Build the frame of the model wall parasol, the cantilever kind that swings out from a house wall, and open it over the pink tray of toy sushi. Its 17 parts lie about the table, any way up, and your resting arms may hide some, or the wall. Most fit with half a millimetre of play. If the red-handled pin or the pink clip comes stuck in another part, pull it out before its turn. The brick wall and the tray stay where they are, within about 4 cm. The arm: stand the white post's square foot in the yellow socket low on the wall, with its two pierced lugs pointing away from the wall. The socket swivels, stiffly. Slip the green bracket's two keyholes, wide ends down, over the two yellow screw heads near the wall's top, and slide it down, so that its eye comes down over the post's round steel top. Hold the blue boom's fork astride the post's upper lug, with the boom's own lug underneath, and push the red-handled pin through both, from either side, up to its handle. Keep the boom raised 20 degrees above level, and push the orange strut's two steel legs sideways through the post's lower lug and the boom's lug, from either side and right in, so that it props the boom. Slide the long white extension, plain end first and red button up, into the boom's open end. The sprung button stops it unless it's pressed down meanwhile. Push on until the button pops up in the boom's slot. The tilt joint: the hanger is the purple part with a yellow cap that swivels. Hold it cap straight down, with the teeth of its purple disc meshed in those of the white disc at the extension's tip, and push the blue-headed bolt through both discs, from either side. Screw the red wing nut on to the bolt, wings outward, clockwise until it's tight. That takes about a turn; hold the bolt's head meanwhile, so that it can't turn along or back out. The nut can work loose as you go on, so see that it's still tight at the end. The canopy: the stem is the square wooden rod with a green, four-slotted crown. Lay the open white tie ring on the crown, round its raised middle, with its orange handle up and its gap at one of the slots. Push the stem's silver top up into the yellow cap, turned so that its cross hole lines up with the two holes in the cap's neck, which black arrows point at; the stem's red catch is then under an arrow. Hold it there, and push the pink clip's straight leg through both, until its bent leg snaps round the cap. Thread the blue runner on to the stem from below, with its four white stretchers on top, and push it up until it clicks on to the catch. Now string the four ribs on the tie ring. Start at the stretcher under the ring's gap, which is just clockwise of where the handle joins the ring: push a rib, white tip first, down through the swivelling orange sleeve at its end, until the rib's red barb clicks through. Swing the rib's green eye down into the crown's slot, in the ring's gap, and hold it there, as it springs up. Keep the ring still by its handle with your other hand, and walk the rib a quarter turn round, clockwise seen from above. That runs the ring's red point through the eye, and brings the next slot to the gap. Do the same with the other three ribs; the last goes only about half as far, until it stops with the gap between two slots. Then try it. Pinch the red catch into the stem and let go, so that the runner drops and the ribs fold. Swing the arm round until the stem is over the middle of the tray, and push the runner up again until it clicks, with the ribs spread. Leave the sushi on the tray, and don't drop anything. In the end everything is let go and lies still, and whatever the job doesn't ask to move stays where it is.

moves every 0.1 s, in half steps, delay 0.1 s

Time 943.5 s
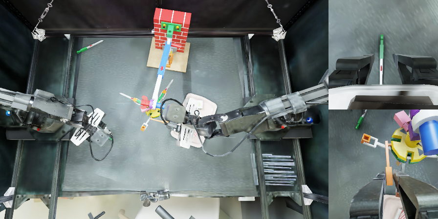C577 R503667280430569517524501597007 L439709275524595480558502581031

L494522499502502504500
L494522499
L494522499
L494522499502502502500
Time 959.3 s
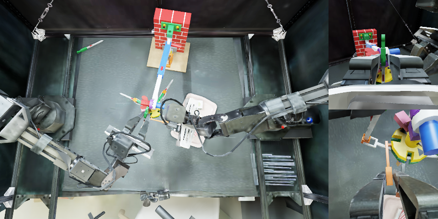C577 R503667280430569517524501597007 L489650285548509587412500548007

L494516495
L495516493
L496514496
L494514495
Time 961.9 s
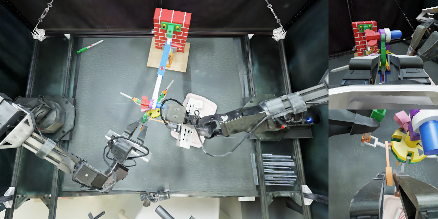C577 R503667280430569517524501597007 L487660282548511587412500548007

L495512493
L497512494
L495512493
L495514493
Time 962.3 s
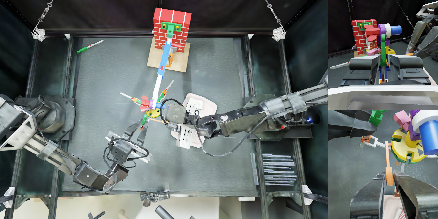C577 R503667280430569517524501597007 L487662282548512587412500548007

L495512493
L495512493
L495512493
L495512493
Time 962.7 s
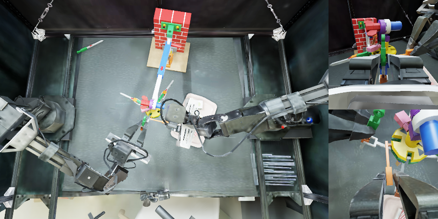C577 R503667280430569517524501597007 L486664281548511587412500548007

L495512493
L493514491
L495514493
L495512491
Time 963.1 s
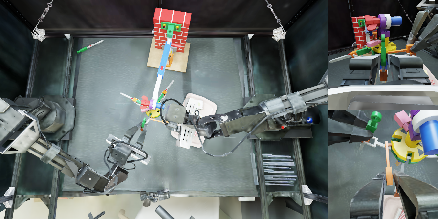C577 R503667280430569517524501597007 L486667280548512587412500548007

L495512491
L495512493
L495512491
L495512491
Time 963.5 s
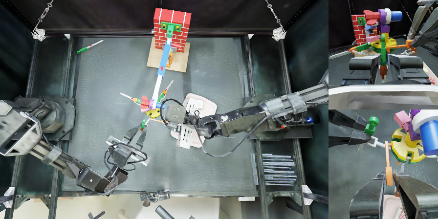C577 R503667280430569517524501597007 L485669279548512587412500548007

L495512491
L495508491
L500500500
L500500500500500500493
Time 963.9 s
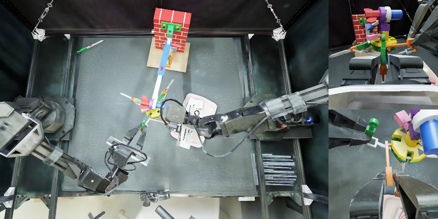C577 R504668279430569517524501597008 L486670279548511587412500548007

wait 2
L499500506489498505493
L501498510479500510493
L503496510471500511493
L501496508470498513493
L501496506470498513493
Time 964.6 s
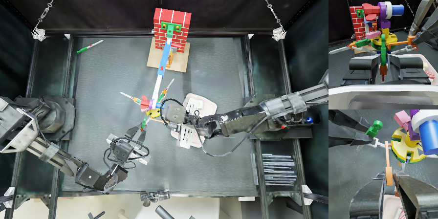C577 R503667280430569517524501597008 L486670280547525585412500548007

L503496506468498513493
L503496506469498511493
L504496504470498513493
L504496502470498513493
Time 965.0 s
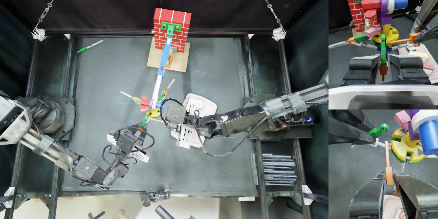C577 R503667280430569517524501597008 L486671281544540580412500548007

L504496502471498511493
L504496502471498511493
L504496500471500511493
L502498498481500510493
